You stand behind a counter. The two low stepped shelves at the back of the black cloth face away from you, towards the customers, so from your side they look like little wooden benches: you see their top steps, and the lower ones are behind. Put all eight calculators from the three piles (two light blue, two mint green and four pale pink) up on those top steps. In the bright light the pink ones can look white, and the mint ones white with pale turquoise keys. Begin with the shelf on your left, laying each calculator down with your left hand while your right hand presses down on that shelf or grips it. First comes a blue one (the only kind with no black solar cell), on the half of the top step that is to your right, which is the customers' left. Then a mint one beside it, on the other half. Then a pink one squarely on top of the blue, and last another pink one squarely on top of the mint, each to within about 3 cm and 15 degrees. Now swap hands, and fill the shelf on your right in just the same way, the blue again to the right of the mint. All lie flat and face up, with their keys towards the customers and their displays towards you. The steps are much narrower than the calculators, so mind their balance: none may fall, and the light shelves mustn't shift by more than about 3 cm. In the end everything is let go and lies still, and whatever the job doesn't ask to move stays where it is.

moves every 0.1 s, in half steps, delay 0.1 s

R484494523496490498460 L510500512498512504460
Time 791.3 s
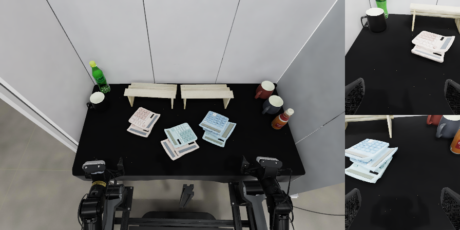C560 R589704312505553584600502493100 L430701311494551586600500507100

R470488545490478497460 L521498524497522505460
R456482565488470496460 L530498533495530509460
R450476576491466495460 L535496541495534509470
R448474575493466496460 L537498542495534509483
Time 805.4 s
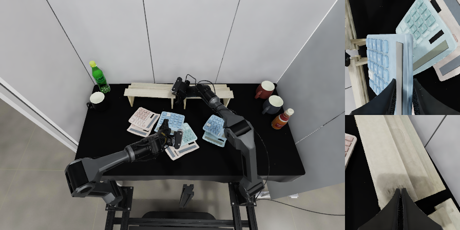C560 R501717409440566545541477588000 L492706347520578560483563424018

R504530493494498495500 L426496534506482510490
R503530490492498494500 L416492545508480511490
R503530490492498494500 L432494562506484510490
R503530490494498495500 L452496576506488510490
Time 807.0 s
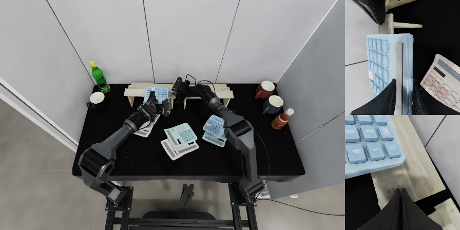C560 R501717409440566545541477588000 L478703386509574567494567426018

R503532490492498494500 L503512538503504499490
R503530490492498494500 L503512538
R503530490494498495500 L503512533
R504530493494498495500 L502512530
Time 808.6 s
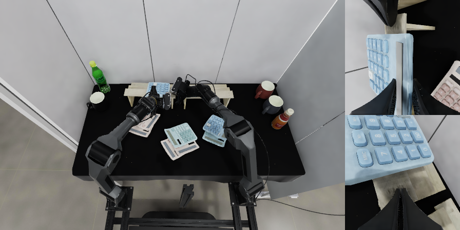C560 R501717409440566545541477588000 L479705395512573567494568427018

R503532490492498494500
R503530490494498495500
R504530493494498495500
R503530490494498495500 L503506508503500499490
R503530490492498494500 L504514513505502498490
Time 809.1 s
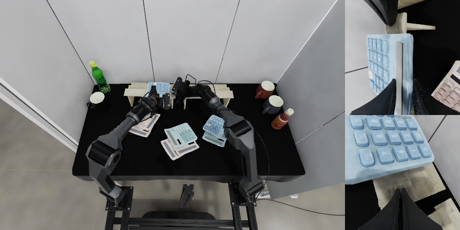C560 R501717409440566545541477588000 L480705395512573567494568427018

R503532490492498494500 L508518515506500496490
R503530490494498495500 L504516509
R504530493494498495500 L500520504
R503530490494498495500 L497522501502500501490
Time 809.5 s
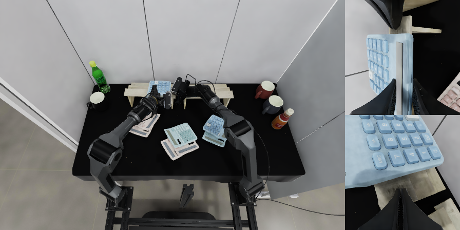C560 R501717409440566545541477588000 L481706398514570570495571430018

R503530490492498494500 L498524499
R503530490492498494500 L498526499
R503530490494498495500 L496526498
R504530493494498495500 L496520498
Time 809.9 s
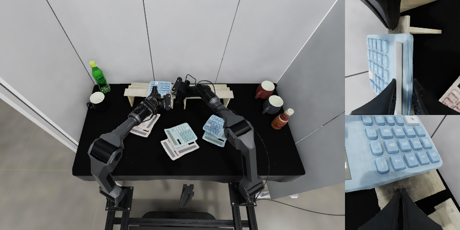C560 R501717409440566545541477588000 L481709398514569571495572431018

R504530493494498495500 L496514495
R503530490492498494500 L496510495
R503530490492498494500 L496510495
R503530490494498495500 L496508495497500501520
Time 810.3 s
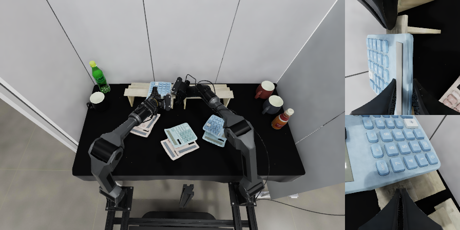C560 R501717409440566545541477588000 L481710399514569571495572431018

R504530493494498495500 L496508495497500501520
R504530493494498495500 L496508495499500502515
R503530490492498494500 L496508495
R503530490492498494500 L496508495
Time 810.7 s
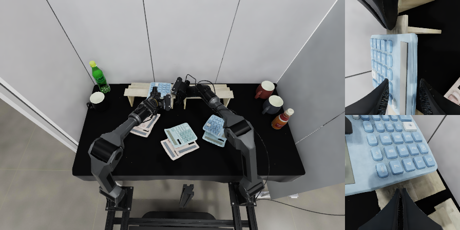C560 R501717409440566545541477588000 L481710399514569571495572431036

R504528493494498495500 L497504496
R504528493494498495500
R504528493494498495500
R504528493494498495500
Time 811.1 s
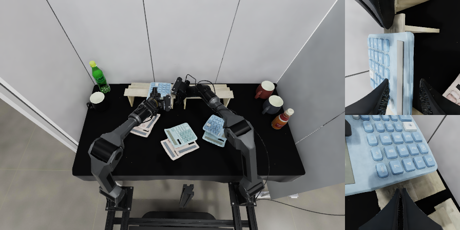C560 R501717409440566545541477588000 L481711398514569571495572431036

R504528493494498495500
R504528493494498495500
R504528493494498495500
R504528493494498495500
R504528493494498495500
R504528493494498495500
R504528493494498495500 L497488485
R504528493494498495500 L495474470
R504528493494498495500 L498464447499508506500
R504528493494498495500 L504462430500516509500
R504528493494498495500 L506476445498514508500
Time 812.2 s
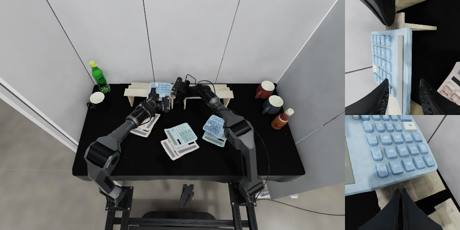C560 R501717409440566545541477588000 L479706393514569571492572431036

R504528493494498495500 L515496440496522512500
R504528493494498495500 L524512431494532517500
R504528493493500496500 L522514444495528513500
R504528493493500496500 L526520441494530512500
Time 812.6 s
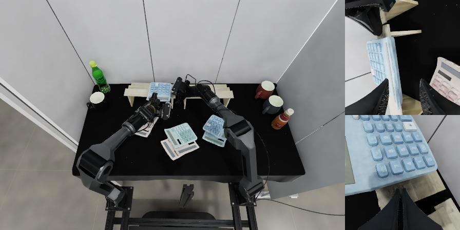C560 R501717409440566545541477588000 L481705382518572567476570432036

R504528493494498495500 L527526435494530512500
R504528493494498495500 L526526441495528511500
R504528493494498495500 L527530438495530511500
R504528493494498495500 L529534434495534511500
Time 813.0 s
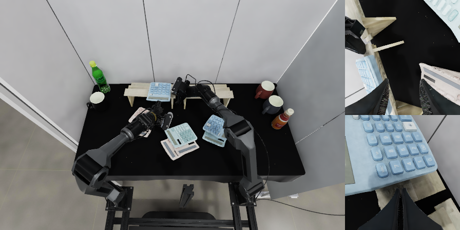C560 R501717409440566545541477588000 L484709372522575562461565435036

R504528493494498495500 L528528445495532509500
R504528493494498495500 L530530441495534509500
R504528493494498495500 L532532438495536509500
R504528493494498495500 L529530443496530507500
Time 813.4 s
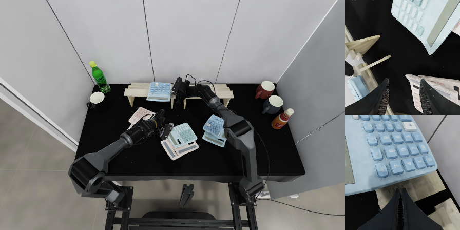C560 R501717409440566545541477588000 L487714362527580554445559441036

R504528493494498495500 L527530447495530504500
R504528493494498495500 L525526452495526504500
R504528493494498495500 L524524454498526504500
R504528493494498495500 L523520460498522504500
